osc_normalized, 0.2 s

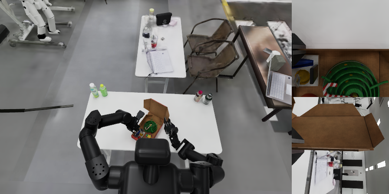R 501 -137 130, 95 31 0, 31 -95 1, 10. L 429 112 46, 15 -8 -99, -51 -86 -1, 3. Camera -103 28 1376, 55 1 -84, 3 -100 1

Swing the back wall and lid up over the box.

[-0.030, 0.018, -0.006, -0.048, -0.091, -0.006, 0.82, 0.000, 0.000, 0.000, 0.000, 0.000, 0.000, 1.00]
